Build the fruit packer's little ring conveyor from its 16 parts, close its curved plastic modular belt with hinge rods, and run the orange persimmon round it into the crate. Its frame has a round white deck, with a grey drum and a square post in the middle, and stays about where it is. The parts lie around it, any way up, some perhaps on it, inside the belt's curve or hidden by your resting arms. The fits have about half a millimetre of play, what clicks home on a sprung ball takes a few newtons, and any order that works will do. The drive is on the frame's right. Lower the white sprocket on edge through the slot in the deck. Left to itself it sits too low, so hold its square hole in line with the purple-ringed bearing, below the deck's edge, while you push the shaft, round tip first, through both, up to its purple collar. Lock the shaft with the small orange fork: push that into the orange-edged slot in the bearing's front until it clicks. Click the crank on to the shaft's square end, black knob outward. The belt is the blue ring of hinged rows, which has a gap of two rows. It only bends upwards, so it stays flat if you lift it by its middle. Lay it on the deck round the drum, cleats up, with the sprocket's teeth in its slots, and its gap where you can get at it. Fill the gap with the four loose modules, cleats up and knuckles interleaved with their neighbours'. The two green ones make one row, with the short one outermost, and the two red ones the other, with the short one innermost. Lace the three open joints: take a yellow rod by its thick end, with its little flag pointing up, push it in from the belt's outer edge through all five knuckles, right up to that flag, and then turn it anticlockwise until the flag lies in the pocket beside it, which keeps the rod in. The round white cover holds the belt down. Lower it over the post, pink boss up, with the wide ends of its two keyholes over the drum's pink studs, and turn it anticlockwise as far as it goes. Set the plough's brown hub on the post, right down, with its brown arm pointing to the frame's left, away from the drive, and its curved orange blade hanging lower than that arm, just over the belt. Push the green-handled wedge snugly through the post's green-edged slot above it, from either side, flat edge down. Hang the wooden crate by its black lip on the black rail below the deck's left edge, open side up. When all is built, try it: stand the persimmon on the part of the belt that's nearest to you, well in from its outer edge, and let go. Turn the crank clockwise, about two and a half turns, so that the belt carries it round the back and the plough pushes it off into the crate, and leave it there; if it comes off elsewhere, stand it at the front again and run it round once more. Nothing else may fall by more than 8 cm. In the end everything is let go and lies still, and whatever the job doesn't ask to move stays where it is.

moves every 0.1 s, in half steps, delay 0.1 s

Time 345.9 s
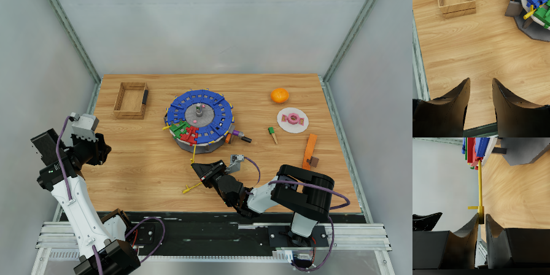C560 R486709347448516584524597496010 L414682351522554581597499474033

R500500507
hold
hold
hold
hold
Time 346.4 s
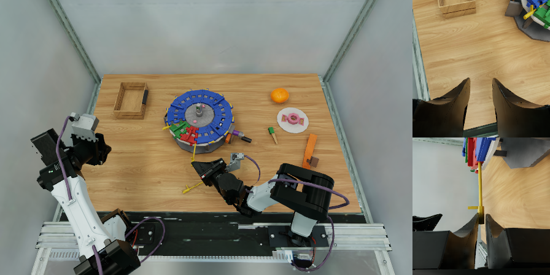C560 R486709348448516584524597496009 L414682351522554581597499474033

R501500506
R503500512
R501500513
R502500515
R502502515
R501504513
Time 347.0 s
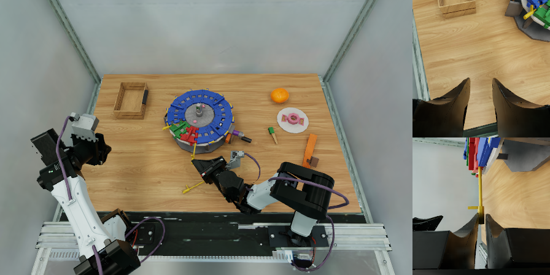C560 R486708351448516584524597496010 L414682351522554581597499474033

R501504509
R500504504
hold
hold
hold
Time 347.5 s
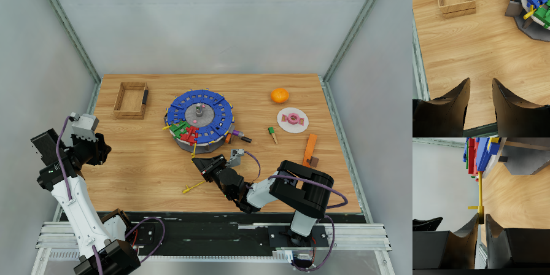C560 R486709352448516584524597496010 L414682351522554581597499474033

R499502503
R501502506
R502502511
R502502515
R501502513
R501500513
R501500513
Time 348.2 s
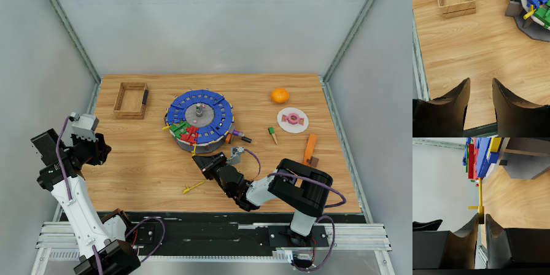C560 R486709355448516584524597496009 L414682351522554581597499474033

R501500513
R500502516
R500502516
R500502512
R499502505
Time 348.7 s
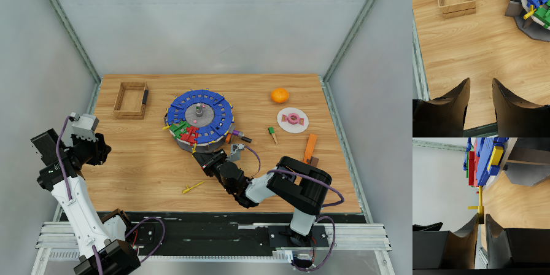C560 R487708358448516584524597496010 L414682351522554581597499474033

hold
hold
hold
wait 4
R501502502
R501502506
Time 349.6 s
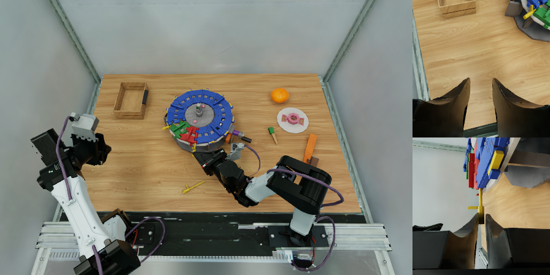C560 R487709358448516584524597496010 L414682351522554581597499474033

R503502512
R503502517
R503502517
R502502515
R502502515
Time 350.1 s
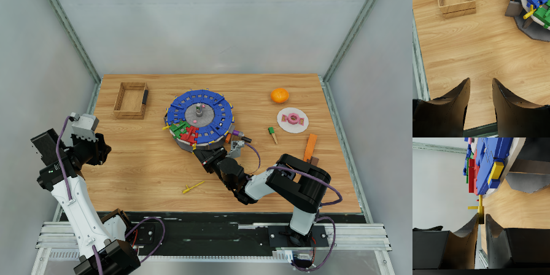C560 R487709361448516584524597496010 L414682351522554581597499474033

R501502513
R502502515
R502502515
R502502515
R502502508
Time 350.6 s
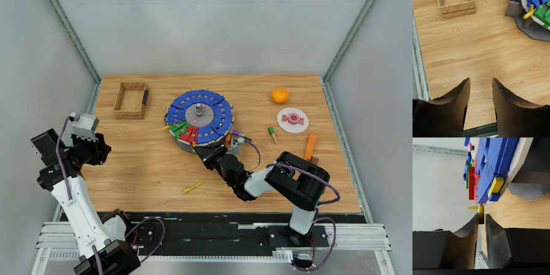C560 R487709365449516584524597496010 L414682351522554581597499474033

hold
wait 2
R500502500500500496492
R500502500498500492492
R501500502498500485492
R501500502497500479492
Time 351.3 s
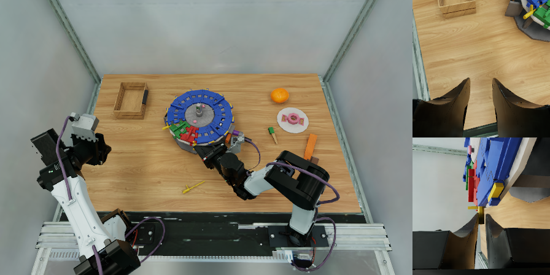C560 R487709365448517584525597496009 L414682351522554581597499474033

R501500502496502470492
R501500502494502466492
R501500502494502462491
R504500502496502461491
R505500501496504461491
